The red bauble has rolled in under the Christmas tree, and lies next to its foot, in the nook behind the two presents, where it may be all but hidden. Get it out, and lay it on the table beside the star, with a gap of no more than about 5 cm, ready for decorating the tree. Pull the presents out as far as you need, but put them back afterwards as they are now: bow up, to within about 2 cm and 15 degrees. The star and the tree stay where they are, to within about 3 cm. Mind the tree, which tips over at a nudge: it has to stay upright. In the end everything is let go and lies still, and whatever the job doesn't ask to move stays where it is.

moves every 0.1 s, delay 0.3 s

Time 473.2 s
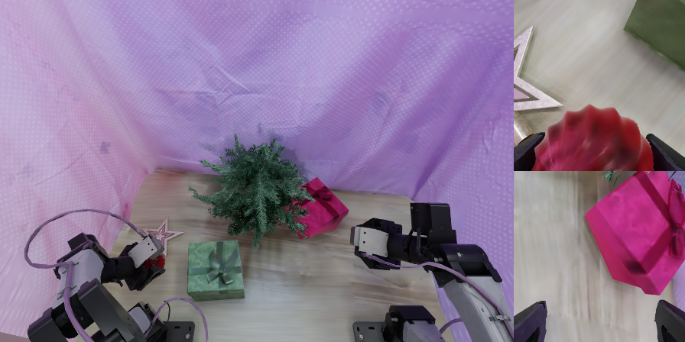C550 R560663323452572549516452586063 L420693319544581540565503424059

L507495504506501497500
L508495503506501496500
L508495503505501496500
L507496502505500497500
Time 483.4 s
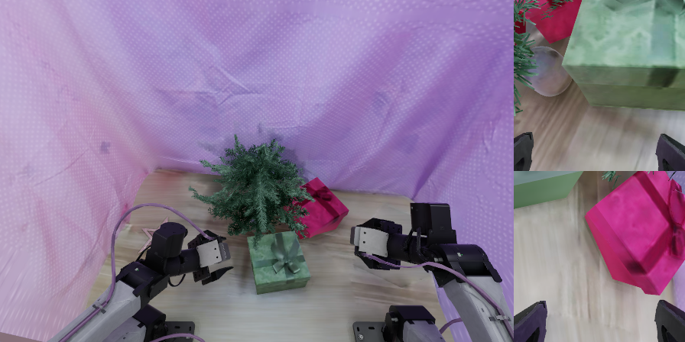C550 R560663323452572549516452586063 L471677322569562537530522407075

L490506489493499506500
L494501495497499504500
L495498498499500503500
L496496500
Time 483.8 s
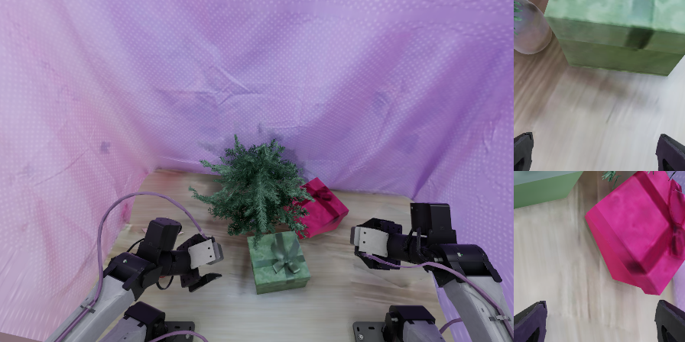C550 R560663323452572549516452586063 L466679315563573527530509405075

L497496501
L498497502
L498499501
hold
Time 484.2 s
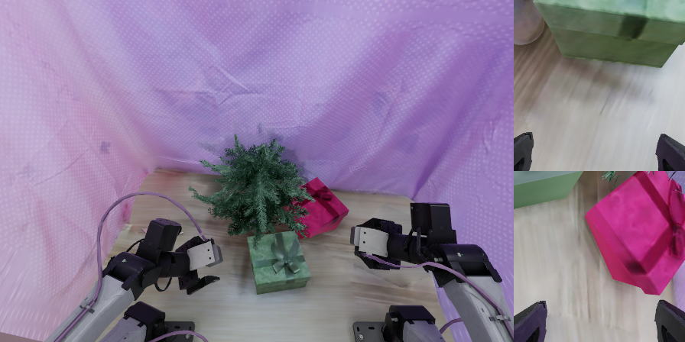C550 R560663323452572549516452586063 L465679314561575526529509405075

hold
hold
hold
hold
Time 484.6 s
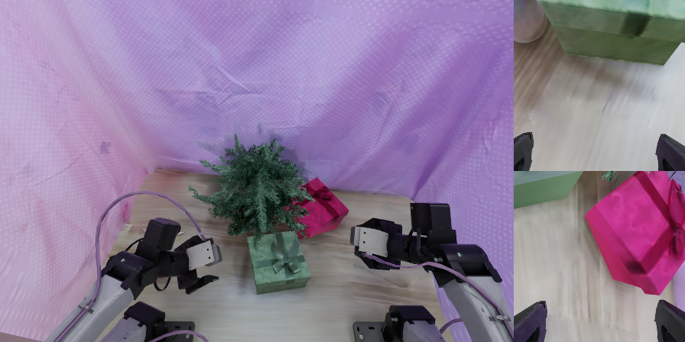C550 R560663323452572549516452586063 L465679314561575526529509405075

hold
hold
hold
hold
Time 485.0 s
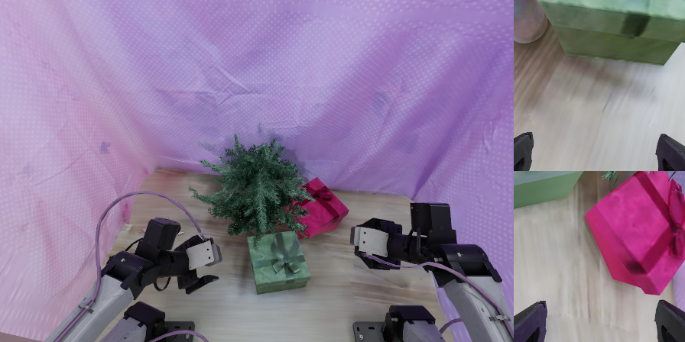C550 R560663323452572549516452586063 L465679314561575526529509405075

hold
hold
hold
hold
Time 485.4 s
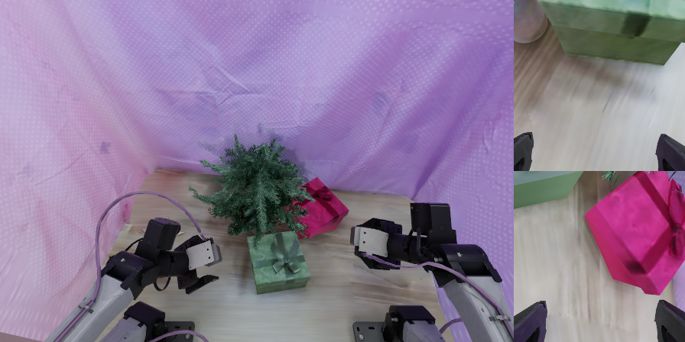C550 R560663323452572549516452586063 L465679314561575526529509405075

hold
hold
hold
hold
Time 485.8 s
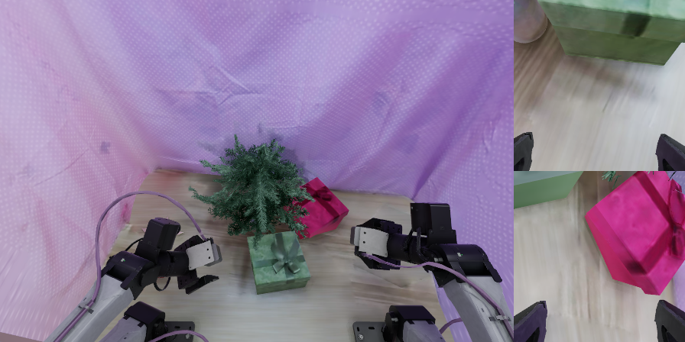C550 R560663323452572549516452586063 L465679314561575526529509405075

done
